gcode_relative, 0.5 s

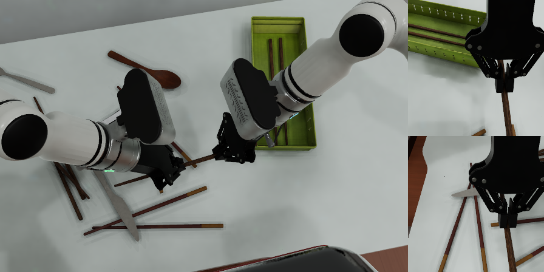R 342 -53 112, -3 50 -87, 100 6 0, 6. L 337 23 114, 4 -50 -87, -100 -7 -1, 5. Camera 110 33 781, 37 -9 -92, -24 -97 0

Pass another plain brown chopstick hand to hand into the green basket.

T1 G91 G1 X1.1 Y0.0 Z0.1 A0.0 B-0.2 C-0.1 S0.0
T2 G91 G1 X-0.2 Y-0.1 Z-0.6 A0.0 B0.1 C-0.3 S26.4
